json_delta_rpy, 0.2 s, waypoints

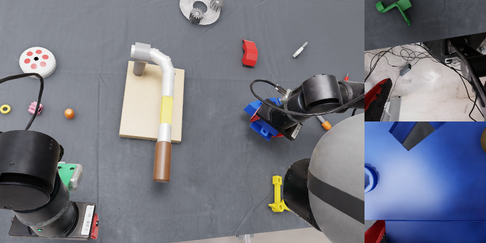R 344 -201 66, 3 -3 -100, -65 -76 0, 64. L 135 276 170, -31 -5 -95, -14 -99 10, 91. Camera 153 198 700, 31 -25 -92, -10 -97 24

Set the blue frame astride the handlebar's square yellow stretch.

{"right": {"position": {"x": -2.5, "y": 9.4, "z": -1.9}, "rotation": {"roll": 1.8, "pitch": -1.6, "yaw": 3.9}, "grip": 0.26}}
